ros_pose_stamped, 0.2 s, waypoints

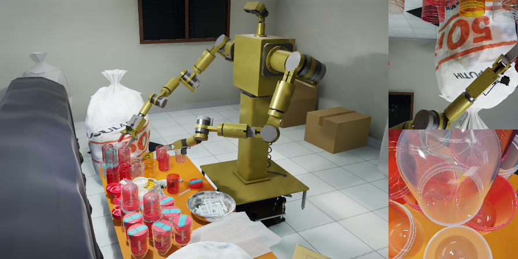R 733 -297 191, 63 32 -71, 45 -89 0, 81. L 496 19 264, 10 -87 -48, 99 11 0, 81. Camera 989 1675 997, -32 -88 -34, -94 34 0
right_pose: {position: {x: 0.7329, y: -0.2966, z: 0.1910}, orientation: {x: -0.899, y: -0.214, z: -0.372, w: 0.088}}
right_gripper: {position: 0.0812}
left_pose: {position: {x: 0.4961, y: 0.0194, z: 0.2639}, orientation: {x: 0.573, y: 0.641, z: -0.340, w: 0.381}}
left_gripper: {position: 0.0813}

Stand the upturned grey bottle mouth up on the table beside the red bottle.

right_pose: {position: {x: 0.7404, y: -0.2918, z: 0.1830}, orientation: {x: -0.898, y: -0.214, z: -0.373, w: 0.091}}
right_gripper: {position: 0.0830}
left_pose: {position: {x: 0.4962, y: 0.0195, z: 0.2638}, orientation: {x: 0.573, y: 0.640, z: -0.340, w: 0.381}}
left_gripper: {position: 0.0826}
